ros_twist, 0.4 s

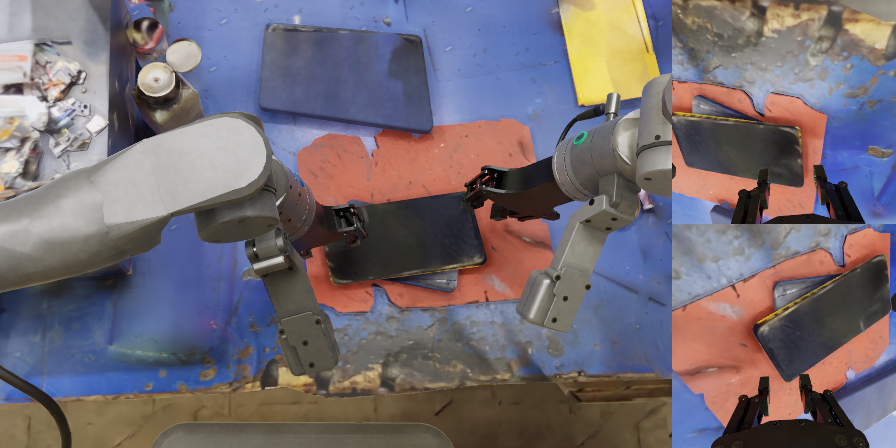R 397 -184 46, 7 39 -92, 17 90 40, 28. L 358 -27 48, 6 -29 -96, -18 94 -29, 42. Camera 143 -7 875, 27 -3 -96, -1 -100 3

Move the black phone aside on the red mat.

right_twist: {linear: {x: 0.000, y: -0.011, z: -0.015}, angular: {x: -0.02, y: 0.00, z: 0.02}}
right_gripper: {position: 0.028}
left_twist: {linear: {x: 0.002, y: 0.005, z: -0.012}, angular: {x: 0.00, y: 0.02, z: -0.02}}
left_gripper: {position: 0.042}
